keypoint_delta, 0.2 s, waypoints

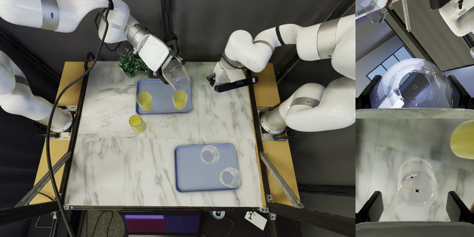R 212 763 457, 0 100 4, 96 -1 28, 88. L -5 549 363, 69 9 -72, 60 -62 50, 81. Camera 872, 0 94 33, 100 0 0

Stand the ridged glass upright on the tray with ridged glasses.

R504501504493499501503501498 L500500500479522482521478518
